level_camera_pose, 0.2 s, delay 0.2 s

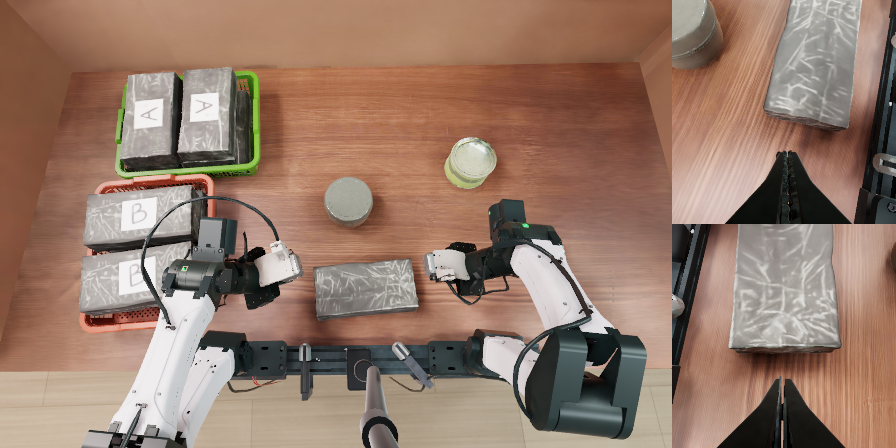R 192 824 146, -59 80 -6, -10 0 100, 0. L -115 787 139, 60 79 13, 29 -6 -95, 0. Camera 913, -2 95 31, 100 2 0
R548706287441580494490500600000 L471697285560579513529494405000

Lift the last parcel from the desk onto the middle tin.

R548706287441580494491500600000 L474704280559580507517496402000
